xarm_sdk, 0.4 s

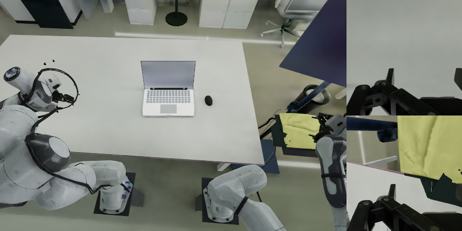R 319 -741 309, 59 0 -80, -80 3 -59, 88. L 387 612 296, 26 0 -97, 1 100 0, 88. Camera -126 -42 1129, 49 3 -87, 7 -100 0
right.set_servo_cartesian([318.7, -740.5, 309.0, -143.5, 0.9, -91.2])
right.set_gripper_position(849)
left.set_servo_cartesian([387.3, 612.4, 296.0, 179.8, 14.8, 179.5])
left.set_gripper_position(845)

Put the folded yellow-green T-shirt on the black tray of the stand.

right.set_servo_cartesian([317.7, -744.3, 308.4, -144.0, 0.4, -91.5])
right.set_gripper_position(850)
left.set_servo_cartesian([387.3, 612.4, 296.1, 179.9, 14.8, 179.5])
left.set_gripper_position(847)
